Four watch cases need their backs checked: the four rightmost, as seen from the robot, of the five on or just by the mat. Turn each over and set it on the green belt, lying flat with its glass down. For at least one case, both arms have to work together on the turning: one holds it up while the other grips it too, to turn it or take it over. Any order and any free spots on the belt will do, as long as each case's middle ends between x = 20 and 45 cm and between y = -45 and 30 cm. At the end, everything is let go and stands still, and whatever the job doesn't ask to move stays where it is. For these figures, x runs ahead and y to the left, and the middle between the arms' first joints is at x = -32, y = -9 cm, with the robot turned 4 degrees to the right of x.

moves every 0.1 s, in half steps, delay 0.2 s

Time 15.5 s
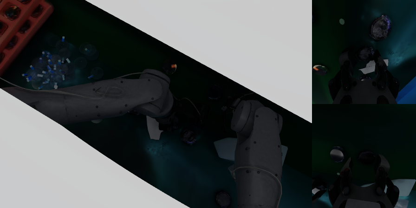C577 R566730307506590542594509468067e547652205 L513734295529595490470499405052e422651279

R480442484513496532513 L500486500498500488490
R476442481513496532513 L500470500495500478490
R467446477511496533508 L488460507494498469490
R467446477513496532500 L487450505493500463490
R461450476513496532500 L478446505493500463490
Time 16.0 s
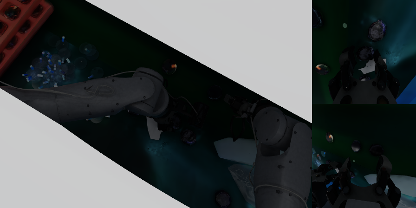C577 R559715305477583552588540475079e552652196 L514729294540591487469500405052e416652280

R460452474510496531500 L476442506494500464490
R457454476511494533500e489518467 L472444507496500463490
R457454476513496532500e485520469 L470444508495500462490e418504484
R451456477512496534500 L466446505493500463490e423502481
R448456476511494533500 L466444505493500463490
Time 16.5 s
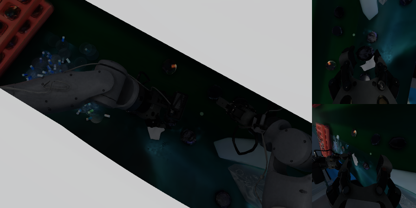C577 R547701299452566558573567485079e552655188 L512714293569570481469505405052e394654280

R451458477513496532500 L463446504494500464490
R448458476513496532500 L463448504494500464490
R445462476511496533500 L463448504494500464490
R443462479512494534500 L463448504494500464490
R441464480512494534500 L463448504494500464490
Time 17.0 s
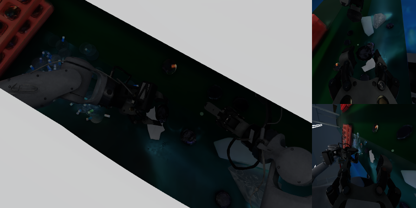C577 R534689294433541562550587496079e548659181 L506699293589540477471509405052e378653276

R439464481511496533500e483512477 L463448504494500464490
R443470484510496531500e485510481 L469456506493500467490
R455484486509494525500 L477466504494500473490
R466488492507496521500 L481474504495498480490
R470490496506498519500 L488478502496498481490
